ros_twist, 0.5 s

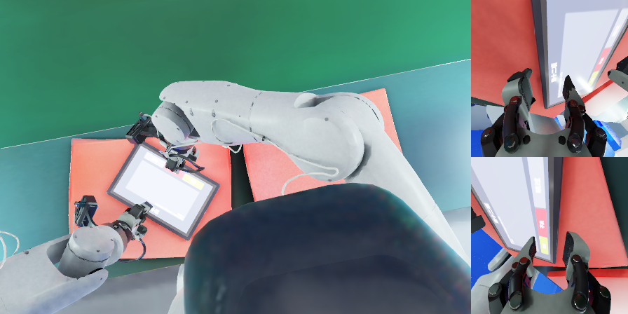R 334 140 57, -25 21 -95, 72 -62 -33, 44. L 226 253 55, 29 -24 -93, 70 -61 37, 45. Camera 188 27 958, 15 -3 -99, -19 -98 0

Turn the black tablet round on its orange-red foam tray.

right_twist: {linear: {x: -0.010, y: 0.005, z: -0.026}, angular: {x: 0.00, y: 0.00, z: 0.00}}
right_gripper: {position: 0.044}
left_twist: {linear: {x: 0.010, y: -0.004, z: -0.024}, angular: {x: 0.01, y: -0.01, z: 0.00}}
left_gripper: {position: 0.044}
